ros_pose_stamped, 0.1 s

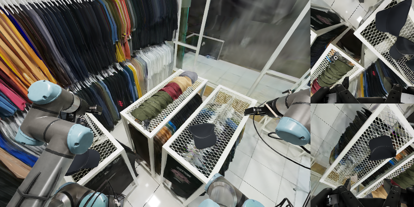R 388 -406 423, 50 3 -87, -2 100 2, 76. L 371 420 422, 47 1 -88, -5 100 -2, 80. Camera -61 62 955, 69 4 -72, 4 -100 -2
right_pose: {position: {x: 0.3879, y: -0.4056, z: 0.4231}, orientation: {x: -0.009, y: 0.966, z: 0.012, w: 0.259}}
right_gripper: {position: 0.0761}
left_pose: {position: {x: 0.3714, y: 0.4196, z: 0.4224}, orientation: {x: -0.029, y: 0.970, z: -0.004, w: 0.242}}
left_gripper: {position: 0.0798}

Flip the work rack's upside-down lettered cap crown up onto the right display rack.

right_pose: {position: {x: 0.4366, y: -0.3499, z: 0.3837}, orientation: {x: -0.114, y: 0.961, z: 0.129, w: 0.215}}
right_gripper: {position: 0.0397}
left_pose: {position: {x: 0.3730, y: 0.4693, z: 0.3760}, orientation: {x: -0.176, y: 0.971, z: 0.016, w: 0.162}}
left_gripper: {position: 0.0401}
